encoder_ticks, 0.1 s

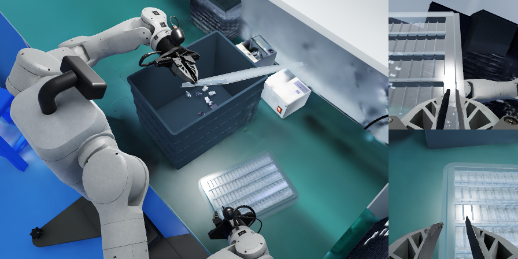R joints -156 -32 135 -102 25 -14 69, 219 -345 91, 25 68 -69, 95 -30 5, 29. L joints 47 -54 -53 -110 -76 42 -41, 329 -96 442, -16 -99 0, -93 15 32, 10. Camera -59 -522 1135, 35 38 -86, 75 -67 0
276,1679,3579,884,2334,1885,2835,29,2578,1431,1440,791,1182,2531,1587,10

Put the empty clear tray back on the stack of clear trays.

263,1630,3646,856,2352,1871,2863,30,2472,1368,1543,816,1297,2536,1593,0
